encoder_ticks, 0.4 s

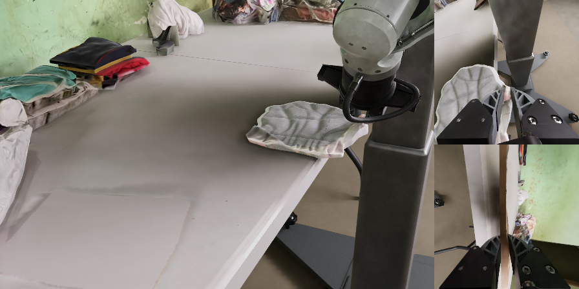R joints -154 -93 127 -84 -96 -35 -58, 40 -394 37, 96 -3 -27, 27 -1 96, 6. L joints 167 -75 -115 -129 35 -33 -57, 14 195 30, 11 -58 -81, -98 6 -18, 10. Camera -130 916 357, 45 -77 -46, -88 -48 -4
301,991,3492,1088,956,1646,1384,6,3945,1200,735,582,2451,1669,1401,10

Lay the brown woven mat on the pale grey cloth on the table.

264,952,3520,915,1036,1611,1522,0,3945,1200,735,582,2451,1669,1401,0
